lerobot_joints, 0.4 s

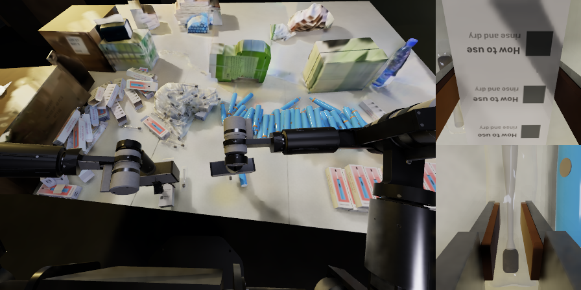R joints 22 77 -3 -105 93 85 86, 476 -190 46, 31 4 -95, 11 -99 0, 13. L joints -54 101 26 -96 -148 61 95, 411 59 54, 1 -1 -100, -11 99 -1, 49. Torso joints 320. Base. Head 0 46. Camera 208 -177 686, 52 5 -85, 2 -100 -5
{"right_j1.pos": 21.6, "right_j2.pos": 76.9, "right_j3.pos": -2.5, "right_j4.pos": -104.8, "right_j5.pos": 92.7, "right_j6.pos": 85.4, "right_j7.pos": 85.6, "right_grip.pos": 18, "left_j1.pos": -54.4, "left_j2.pos": 101.5, "left_j3.pos": 25.6, "left_j4.pos": -96.4, "left_j5.pos": -148.5, "left_j6.pos": 60.7, "left_j7.pos": 95.4, "left_grip.pos": 66, "t1.pos": 320.0, "forward.pos": 0.0, "left.pos": 0.0, "turn_left.pos": 0.0, "pan.pos": 0.0, "tilt.pos": 45.7}

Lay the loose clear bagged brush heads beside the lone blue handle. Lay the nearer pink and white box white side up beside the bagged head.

{"right_j1.pos": 19.8, "right_j2.pos": 77.4, "right_j3.pos": -4.0, "right_j4.pos": -105.5, "right_j5.pos": 90.5, "right_j6.pos": 84.0, "right_j7.pos": 86.9, "right_grip.pos": 0, "left_j1.pos": -50.9, "left_j2.pos": 101.2, "left_j3.pos": 24.7, "left_j4.pos": -97.9, "left_j5.pos": -143.6, "left_j6.pos": 59.5, "left_j7.pos": 91.8, "left_grip.pos": 63, "t1.pos": 320.0, "forward.pos": 0.0, "left.pos": 0.0, "turn_left.pos": 0.0, "pan.pos": 0.0, "tilt.pos": 45.7}
